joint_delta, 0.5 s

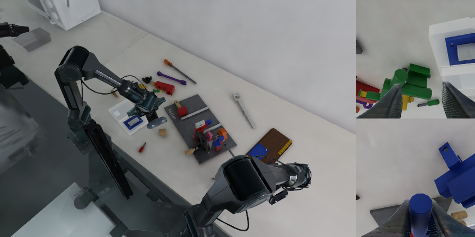R joints -28 101 -54 32 67 70, 261 -319 97, 2 53 -85, -92 34 19, 17. L joints -48 100 -50 35 63 38, 234 177 84, 29 44 -85, -91 39 -10, 41. Camera -153 -356 907, 44 39 -81, 67 -75 0

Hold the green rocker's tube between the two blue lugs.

R500500500500500500483 L450534527623504520501
